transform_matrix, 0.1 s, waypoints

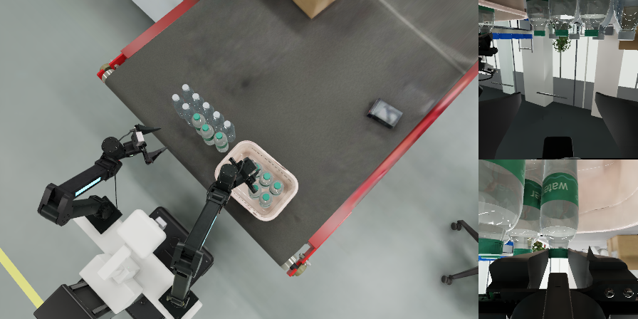R 579 -99 205, 85 -15 -50, 17 99 -1, 28. L 386 244 269, 91 -42 -6, 42 91 -1, 83. Camera 345 -237 1488, 16 16 -97, 71 -71 0
right matrix: -0.496 0.171 0.851 0.579 0.080 0.985 -0.151 -0.099 -0.865 -0.007 -0.503 0.205; gripper: 0.028
left matrix: -0.061 0.419 0.906 0.386 0.020 0.908 -0.418 0.244 -0.998 -0.008 -0.063 0.269; gripper: 0.083

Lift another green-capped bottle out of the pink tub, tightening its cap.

right matrix: -0.499 0.151 0.854 0.579 0.069 0.989 -0.134 -0.099 -0.864 -0.008 -0.503 0.225; gripper: 0.000
left matrix: -0.063 0.417 0.907 0.386 0.018 0.909 -0.417 0.237 -0.998 -0.010 -0.065 0.269; gripper: 0.084
